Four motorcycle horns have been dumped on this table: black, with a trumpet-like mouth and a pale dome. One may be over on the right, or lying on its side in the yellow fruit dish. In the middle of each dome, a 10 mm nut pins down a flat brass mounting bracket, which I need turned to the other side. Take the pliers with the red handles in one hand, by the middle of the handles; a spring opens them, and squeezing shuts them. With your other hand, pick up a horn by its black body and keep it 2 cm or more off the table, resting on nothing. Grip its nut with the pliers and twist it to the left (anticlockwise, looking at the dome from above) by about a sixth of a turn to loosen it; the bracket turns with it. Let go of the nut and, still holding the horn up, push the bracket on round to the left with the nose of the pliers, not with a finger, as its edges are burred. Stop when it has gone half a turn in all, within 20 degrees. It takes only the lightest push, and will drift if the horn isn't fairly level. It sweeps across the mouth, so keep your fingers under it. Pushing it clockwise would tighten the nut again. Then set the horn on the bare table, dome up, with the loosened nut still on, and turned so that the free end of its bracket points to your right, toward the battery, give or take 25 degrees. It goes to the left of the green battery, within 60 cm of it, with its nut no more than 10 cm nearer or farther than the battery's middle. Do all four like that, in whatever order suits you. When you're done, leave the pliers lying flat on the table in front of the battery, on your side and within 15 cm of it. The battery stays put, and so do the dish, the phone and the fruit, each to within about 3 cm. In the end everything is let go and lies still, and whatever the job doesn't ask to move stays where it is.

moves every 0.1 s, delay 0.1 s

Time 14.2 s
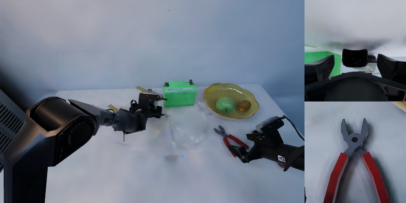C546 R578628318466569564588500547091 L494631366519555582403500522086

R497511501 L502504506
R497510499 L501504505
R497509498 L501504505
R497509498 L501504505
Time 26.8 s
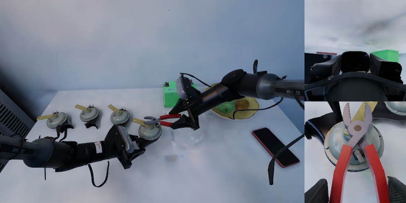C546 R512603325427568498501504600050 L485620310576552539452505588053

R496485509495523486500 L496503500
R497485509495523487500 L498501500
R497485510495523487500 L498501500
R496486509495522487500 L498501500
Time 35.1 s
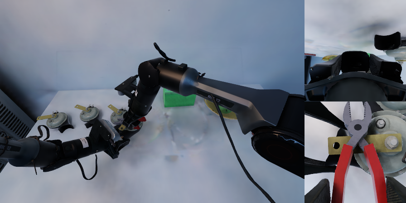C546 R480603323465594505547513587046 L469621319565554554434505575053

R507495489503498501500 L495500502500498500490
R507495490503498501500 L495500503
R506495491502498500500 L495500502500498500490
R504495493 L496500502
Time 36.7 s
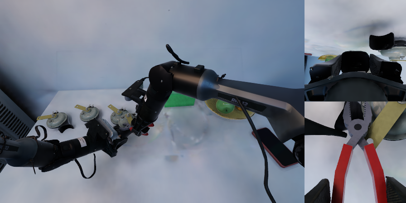C546 R486602317466594505544512589046 L467621321563553556432505573053

R499498500
hold
hold
hold
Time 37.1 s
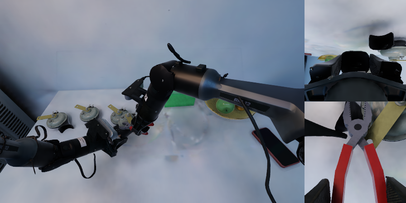C546 R486601317465594506544511589046 L467621321563553556432504573053

hold
R502493499502500504500
R503486498504501508500
R513482492507501513500
R523481488509502517500
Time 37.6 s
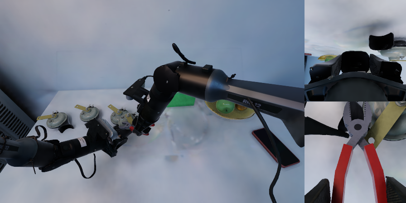C546 R487599315461592508544511589046 L467621321563553556432504573053

R521487492507502514500
R525493495506502511500 L503497504500497500490
R530497494506503509500 L506495508500494500490
R538500492506503509500 L508494512501492500490
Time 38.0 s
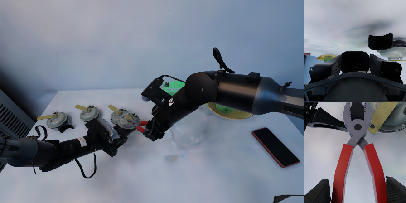C546 R495595311448584516544510589046 L467621321562554557430505571053

R527500496504502507500 L506493510501494500490
R527500500504503505500 L510488520503489500490
R531501501504504503500 L514483530505485501490
R526501501503503502500 L512483527505487501490
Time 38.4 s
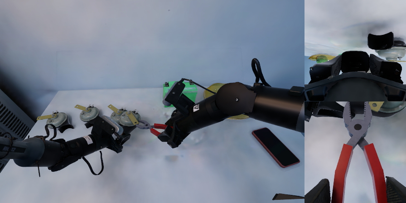C546 R506595309443579521545509589046 L469620325555555563423505564053

R521501502503502502500 L513483528505486500490
R519501502503502502500 L516485527504485499490
R522501502503503502500 L520489528504483500490
R523501501502503502500 L521493529503482499490
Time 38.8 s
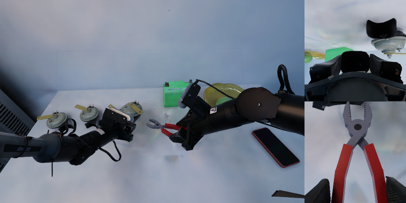C546 R514595309442578526547506588046 L474617333543552574413501550053

R523501501502503502500 L521495530502481500490
R522502501502503502500 L521495531503481500490
R521502500502502502500 L523493535504480499490
R521502500502502502500 L524492538505479499490
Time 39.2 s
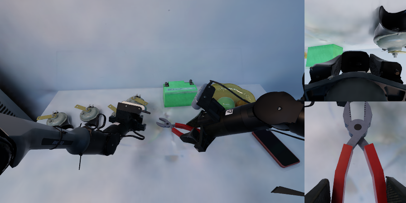C546 R522596309442576530550504586046 L480619343525552582404500529053

R515501499 L518490529506485499490
R514502498 L518496526506485499490
R516502497500501501500 L521504527505483499490
R513502497 L520503522504487500490
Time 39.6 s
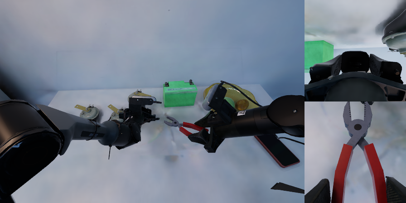C546 R528596309442574534552502585046 L486621353506550587400499508053

R511502497 L519506519503488500490
R510502498499500502500 L517507518504490500490
R510501498500500502500 L517507519505491500490
R508501497 L516505516504492500490
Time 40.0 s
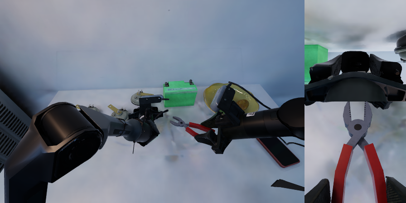C546 R533596309442574536553501585046 L490627359491549587400498491053

R504501497 L513499511504496500490
R504501497499500502500 L511497507504499499490
R505501498 L510497504504501499490
R506501498 L511498504504502499490
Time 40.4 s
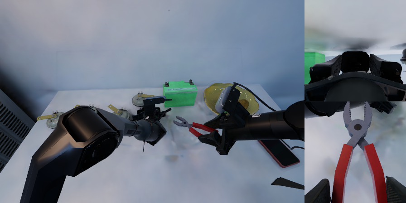C546 R535596309442573537554500584046 L491632362484548586401496484053

R505500498 L511498504504502499490
R504500497499500502500 L512496505504502499490
R503500497 L512499504503503499490
R503501497 L512501503503503499490
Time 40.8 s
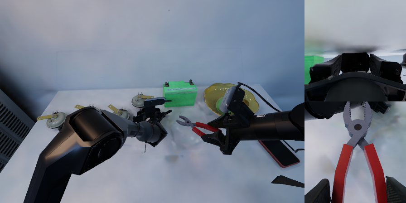C546 R538596309443572539555499584046 L491634363483547587402496482053

R502501497 L512501502502503498490
R500500498 L512500501501504498490
R499500498 L512500501501504499490
R498500498 L512500500501504499490
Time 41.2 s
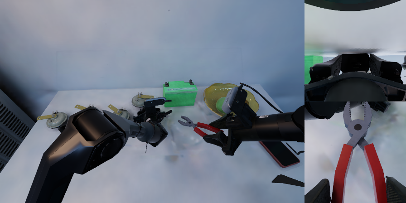C546 R539597309443572539555499583046 L491634363482545587402497481053

R498500498 L512500500500504500490
R498500498 L512500500500505500490
R499500498 L511500500500504500490
L509500499500503499490
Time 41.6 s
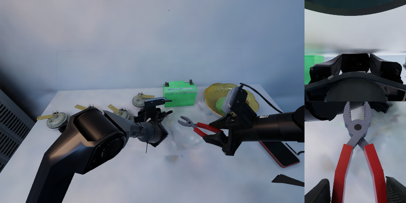C546 R539597309442572538555500584046 L492634363483545588402498482053

L507500499
L503500500
L501500500
hold
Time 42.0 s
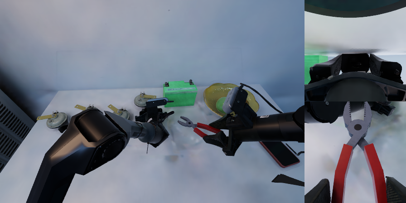C546 R538596308441572538555501584046 L494634363485545588401498484053

hold
L500496499500500500533
L501492498500500500533
L502480489500500500527
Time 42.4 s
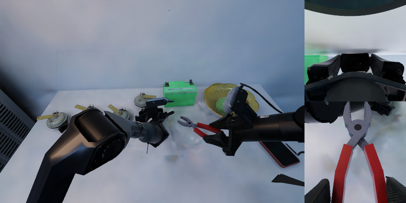C546 R538596308441572538555501584046 L494633363485544588401498485068

L501471480499500500507
L484467482502502501500
L466468489505504503500
L455476497506506504500
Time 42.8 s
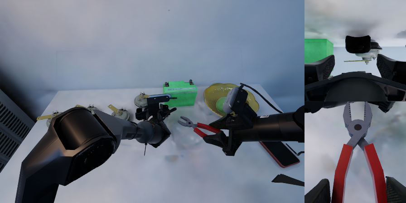C546 R538596308441572538555501584046 L495622359490542590401498489085

L450482503506507504500
L453486504505507503500
L455493495502510502500
L457498487499512502500
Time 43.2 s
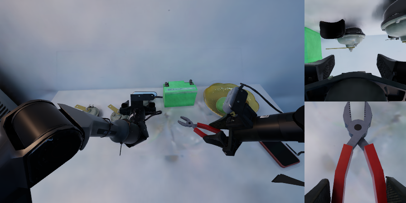C546 R538596308441572538555501584046 L481615359497535594400494499085

L462502485498511501500
L467507478496510501500
L469510471494510500500
L471512467492510500500
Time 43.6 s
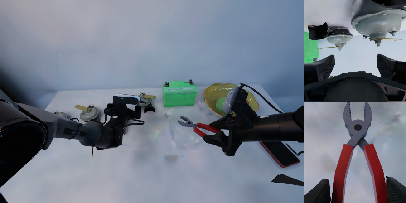C546 R538596308441572538555501584046 L470614354510537593401493513085

L474515464491509499500
L477517462491508499500
L480517463491507499500
L485513473493504499500
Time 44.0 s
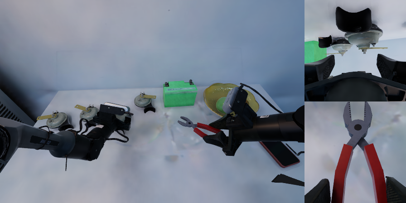C546 R538596308441572538555501584046 L463617343521544587404495526085

L488511477493502499500
L489511478494501499500
L489511479494501499500
L490511481494501499500
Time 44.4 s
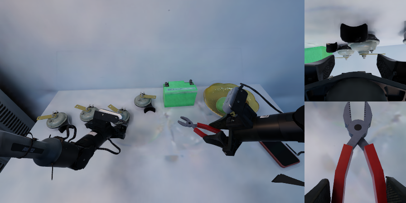C546 R538596308441572538555501584046 L461619335527549583405497532085

L490509484495500499500
L491509486495499499500
L491508487496499499500
L491508487496499499500
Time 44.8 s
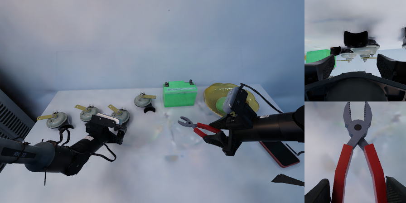C546 R538596308441572538555501584046 L460621331529551581406499535085

L491508487496499499500
L492507489496498499500
L492506492497498499500
L493505494498497499500
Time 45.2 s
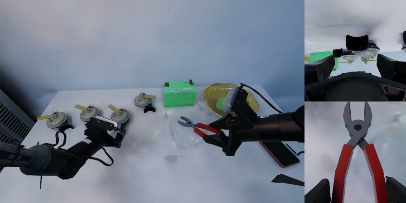C546 R538596308441572538555501584046 L459621329531553579407500537085

L493505495498497499500
L493504496498497500500
L493503497498497499500
L494504497498497499500
L494504497
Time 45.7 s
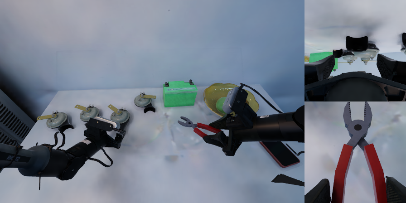C546 R538596308441572538555501584046 L459622328531553579407500536085

L496503498
L497501499
hold
hold
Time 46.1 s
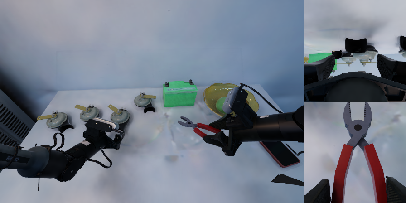C546 R538596308441572538555501584046 L458623327530554578406501535085

hold
hold
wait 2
L502510506
L504517512501500501500
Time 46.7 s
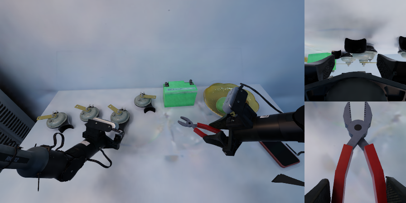C546 R538596308441572538555501584046 L458623327530555578406501534085

L505519515
L506514517504500501500
L507506513504501500500
L508504512503501500500
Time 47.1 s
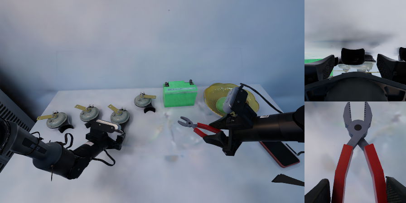C546 R538596308441572538555501584046 L457630330527556578405501532085

L508503512503502500500
L508504512503502501500
L507504511503502501500
L507504510503502500500
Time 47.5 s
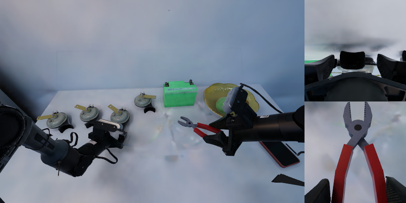C546 R538596308441572538555501584046 L458632332527556578405501532085

L508503510503502500500
L508503510503502500500
L507501509503502501500
L506499506502502501500
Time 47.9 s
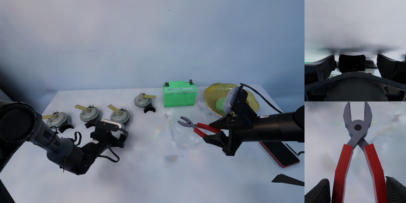C546 R538596308441572538555501584046 L459634334527556579405501532085

L506498505
L506498504
L506498503
L505498503
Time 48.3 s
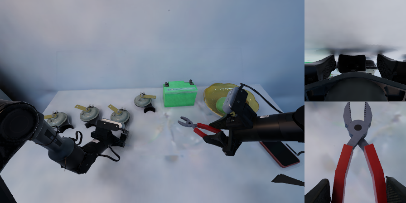C546 R538596308441572538555501584046 L459634335527555579405501532085

L504499502
L502500502
hold
hold
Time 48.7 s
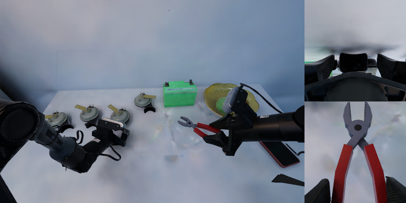C546 R538596308441572538555501584046 L460634336528555579406500533085

hold
hold
L501500500500500499460
L501500500501500499460
L500499500501500500460
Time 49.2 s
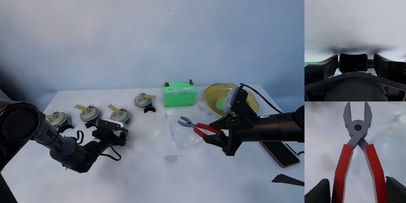C546 R538596308441572538555501584046 L460634336528555579406500533062

L500499500501500500460
L500499500500500500460
L500499500500500500460
R492500501 L500489500
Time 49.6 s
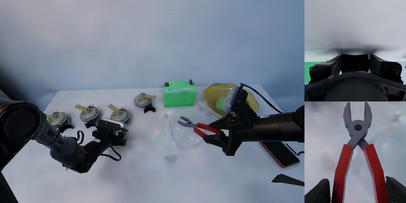C546 R538596308441572538555501584046 L460634336528555579406500533053

R485500502500498500500 L501479500
R477500502500497500500 L511475491501502500490
R475498505501498499500 L522471483502503498490
R477496506502499499500 L525473483503503498490
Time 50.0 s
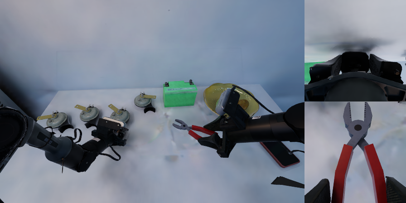C546 R533598307440572534551503586046 L462631333528558577406500535053

R479497505502499500500 L526477481504503498490
R479497504502498500500 L528481479504503498490
R478497504502498500500 L530483477504504498490
R478498506 L531483477504504498490
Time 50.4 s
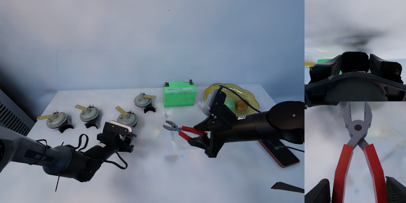C546 R526598307439573532548503587046 L471627324532558575408500539053

R481500507503500500500 L531483477504503498490
R484502508503500500500 L529483478504503498490
R488500507503500500500 L520485486504501498490
R490499508503500501500 L517486490503501498490
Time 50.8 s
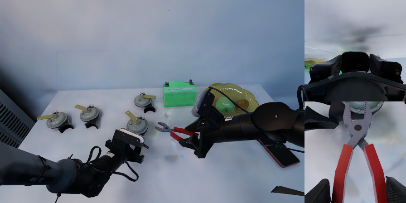C546 R520600308439573531547503588046 L481625315536558573410500544053

R492499509503501501500 L515487491503501498490
R492499508503501501500 L516487492503501498490
R493498508503501500500 L515486494504501497490
R494497507503500500500 L513486497504501497490
